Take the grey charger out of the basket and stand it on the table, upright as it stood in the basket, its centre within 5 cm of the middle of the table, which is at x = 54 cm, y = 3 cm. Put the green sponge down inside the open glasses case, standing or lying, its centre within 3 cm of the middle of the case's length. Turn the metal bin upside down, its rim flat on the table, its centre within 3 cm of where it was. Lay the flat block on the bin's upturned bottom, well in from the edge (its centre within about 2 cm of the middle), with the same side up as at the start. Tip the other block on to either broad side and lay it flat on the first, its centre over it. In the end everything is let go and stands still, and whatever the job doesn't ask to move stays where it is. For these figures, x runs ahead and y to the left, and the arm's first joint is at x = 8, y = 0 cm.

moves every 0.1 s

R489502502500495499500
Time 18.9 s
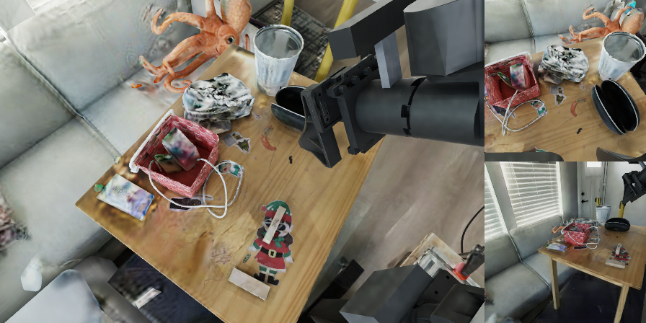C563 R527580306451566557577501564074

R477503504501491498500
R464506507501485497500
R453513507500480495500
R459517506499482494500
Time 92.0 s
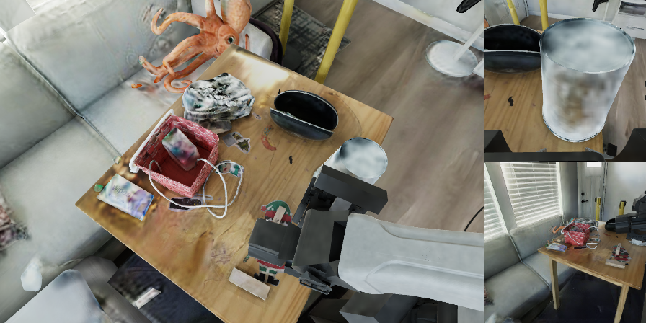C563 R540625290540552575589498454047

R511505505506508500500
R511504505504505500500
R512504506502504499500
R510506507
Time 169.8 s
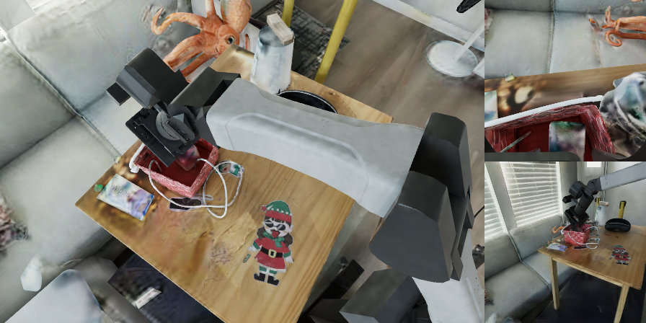C563 R465616320457579543565494576063

R500527504499502497500
R500527504499502497500
R500527503499502497500
R500526503499502497500
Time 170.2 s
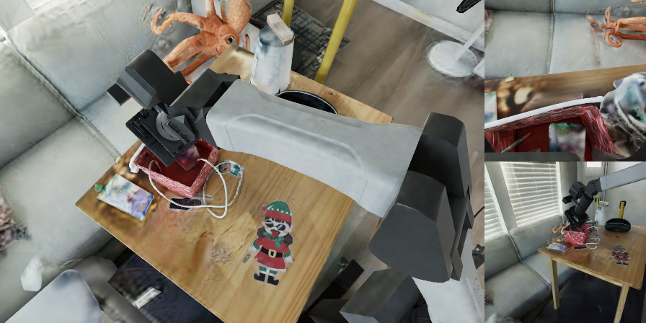C563 R465617321457579544565493576063

R500525503498502497493
R501521501498502497493
R502512500499501498487
R501501501500501500487
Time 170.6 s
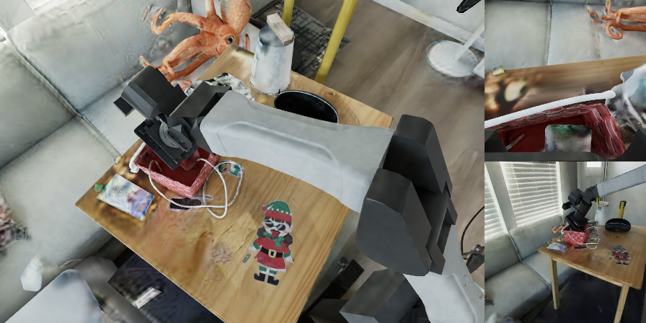C563 R465624321461582542565492575048

R499494501501500501487
R499493501501500501487
R499494501501500501493
R499494501501500501493
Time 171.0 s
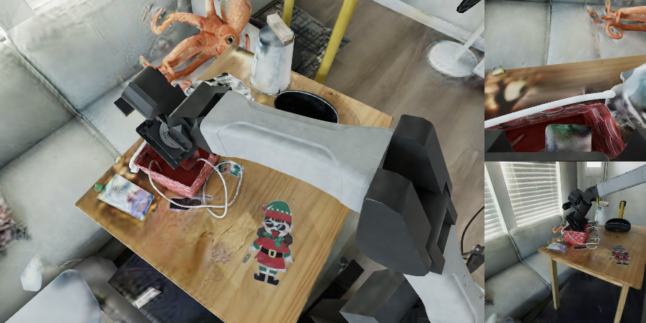C563 R465624321461582543566492575044

R499494501501500501493
R499494501
R499494501
R499494501
R499494501
R499494501
R499494501
R499494501
R499495501
R499495501
R499495501
R499495501
R499495501
R499495501
R499495501
R499495501
R499495501
R499495500
R499496500
R499496500
R499496501
R499496501
R499496501
R499496500
R499496500
R500489501
R501483502
R501467500
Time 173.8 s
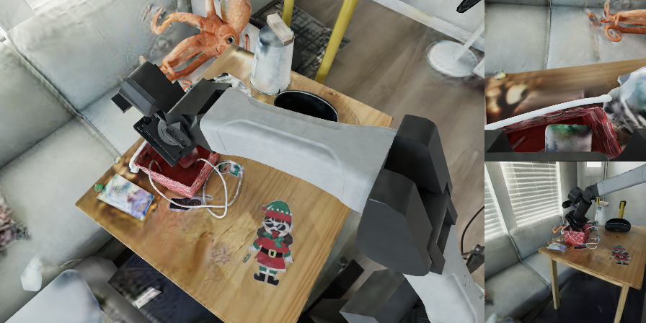C563 R465622321460581543566492575044

R503457498500500501490
R506446495502500503490
R510442493503500504490
R512446491504500504490
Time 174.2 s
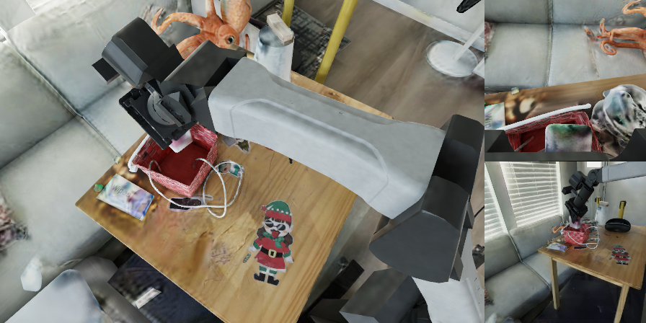C563 R464602322454575547566494575044

R510450493504500504490
R522468496501500500490
R534484499497500496490
R536499498495499493490
